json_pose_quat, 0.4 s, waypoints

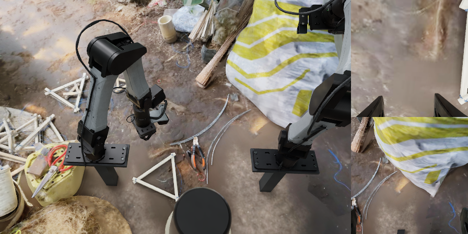R 275 -355 563, 47 -1 -88, 0 -100 1, 98. L 163 182 119, -2 4 -100, -86 -51 0, 48. Camera -398 11 1135, 53 4 -84, 5 -100 -2
{"right": {"position": [0.275, -0.355, 0.563], "rotation": [0.003, 0.970, 0.000, 0.242], "gripper": 0.098}, "left": {"position": [0.163, 0.182, 0.119], "rotation": [0.011, -0.868, 0.496, 0.021], "gripper": 0.048}}

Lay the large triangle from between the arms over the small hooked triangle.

{"right": {"position": [0.275, -0.355, 0.564], "rotation": [0.003, 0.970, 0.000, 0.243]}, "left": {"position": [0.071, 0.140, 0.097], "rotation": [0.004, -0.898, 0.440, 0.007], "gripper": 0.047}}
